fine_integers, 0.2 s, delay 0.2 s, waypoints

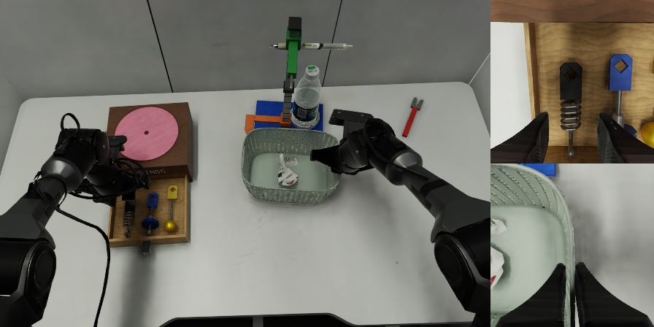R 439 -180 83, 32 6 -95, -11 -99 -10, 4. L 374 280 83, 0 0 -100, 4 -100 0, 32. Camera 11 6 880, 48 2 -88, -2 -100 -3
43884,-17969,8290,-30164,1847,-4889,401,37352,27995,8268,31404,575,68,3245

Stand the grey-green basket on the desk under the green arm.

43943,-18148,7542,-30141,1757,-4873,4581,37336,27941,8271,31444,522,86,3296
